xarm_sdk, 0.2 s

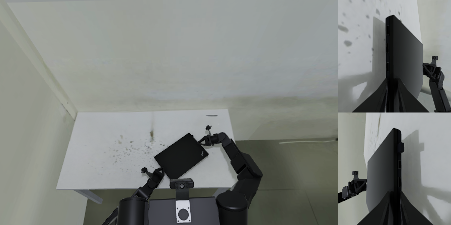R 487 -168 48, -2 90 -44, 26 -42 -87, 15. L 315 92 41, 78 -44 -44, 29 -38 88, 16. Camera -99 44 1322, 56 -1 -83, -3 -100 -1
right.set_servo_cartesian([487.4, -168.3, 47.8, -116.5, -12.8, 7.6])
right.set_gripper_position(131)
left.set_servo_cartesian([314.9, 92.4, 41.2, 116.5, -9.8, 56.0])
left.set_gripper_position(134)

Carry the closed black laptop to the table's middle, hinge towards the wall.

right.set_servo_cartesian([489.5, -132.2, 75.0, -114.3, -15.6, 6.5])
right.set_gripper_position(0)
left.set_servo_cartesian([334.6, 104.1, 81.5, 111.8, -10.0, 53.4])
left.set_gripper_position(0)
